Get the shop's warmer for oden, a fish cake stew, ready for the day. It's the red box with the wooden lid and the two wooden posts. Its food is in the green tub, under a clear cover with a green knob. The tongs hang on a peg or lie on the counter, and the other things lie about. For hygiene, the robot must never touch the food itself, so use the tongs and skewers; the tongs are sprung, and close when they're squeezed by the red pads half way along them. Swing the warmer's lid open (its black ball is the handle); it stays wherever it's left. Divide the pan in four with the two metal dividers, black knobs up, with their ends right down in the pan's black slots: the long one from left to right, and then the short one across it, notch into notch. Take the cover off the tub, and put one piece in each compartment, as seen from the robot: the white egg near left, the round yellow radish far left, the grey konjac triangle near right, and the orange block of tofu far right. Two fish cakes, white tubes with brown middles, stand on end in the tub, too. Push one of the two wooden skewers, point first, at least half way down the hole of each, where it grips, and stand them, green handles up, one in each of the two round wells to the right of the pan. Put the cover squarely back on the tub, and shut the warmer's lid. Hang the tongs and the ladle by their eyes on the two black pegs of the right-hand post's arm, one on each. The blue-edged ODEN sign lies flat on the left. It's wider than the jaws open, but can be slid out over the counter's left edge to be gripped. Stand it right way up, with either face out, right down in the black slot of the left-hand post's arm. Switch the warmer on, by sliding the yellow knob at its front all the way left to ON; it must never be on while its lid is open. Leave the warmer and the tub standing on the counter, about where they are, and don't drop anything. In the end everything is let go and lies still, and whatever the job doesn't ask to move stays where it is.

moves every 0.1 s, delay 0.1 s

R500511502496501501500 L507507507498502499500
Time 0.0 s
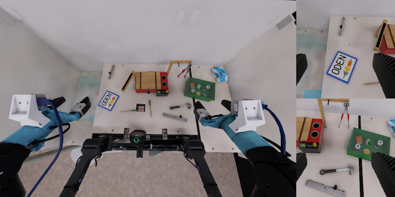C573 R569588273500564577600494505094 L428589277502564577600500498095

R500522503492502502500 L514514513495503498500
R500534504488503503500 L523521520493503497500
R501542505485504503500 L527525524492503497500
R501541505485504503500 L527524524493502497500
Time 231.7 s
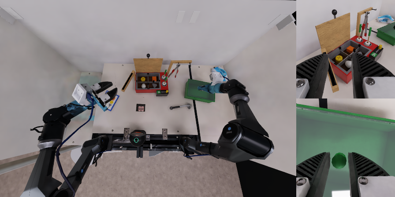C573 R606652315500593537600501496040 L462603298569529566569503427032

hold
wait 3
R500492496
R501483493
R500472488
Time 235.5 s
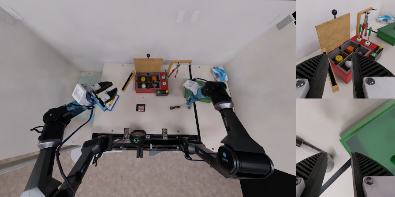C573 R576647296506599514565485575033 L462603298569529566569503427032

R476513481491476493500
R477514480491476492500
R478515480491476492500
R479515480492476492500
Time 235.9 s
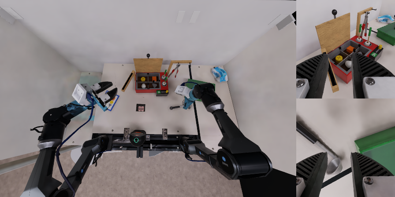C573 R569650291511599509542487590033 L462603298569529566569503427032

R479515480491477493500
R480515480491477493500
R482515481492478493500
R488513485493483494500
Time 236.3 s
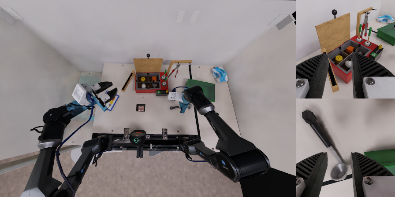C573 R562652286515599507518490598033 L462603298569529566569503427032

R491513486493485494500
R492512487493486494500
R493513487493487494500
R494512487494488495500
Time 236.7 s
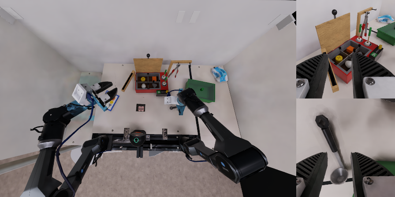C573 R559654284519598506504493600033 L462603298569529566569503427032

R496512488494488495500
R496511489494487494500
R496511489493487494500
R497511490494488495500
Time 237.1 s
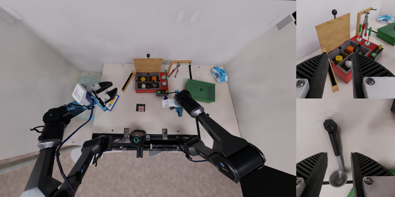C573 R556655282522597506491496600033 L462603298569529566569503427032

R500510490495492496500
R501508492496495497500
R502507494496497497500
R501507494496498498500
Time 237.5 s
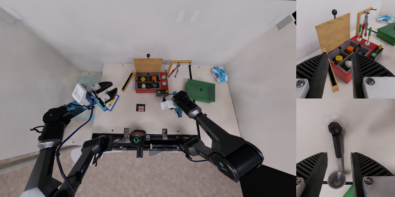C573 R556656281523597505486498599033 L462603298569529566569503427032

R501507494496498498500
R501506494497498498500
R501505495497499498500
R502504496
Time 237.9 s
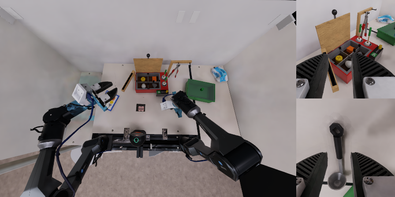C573 R556657281524597504485500599033 L462603298569529566569503427032

R502502498
hold
hold
hold
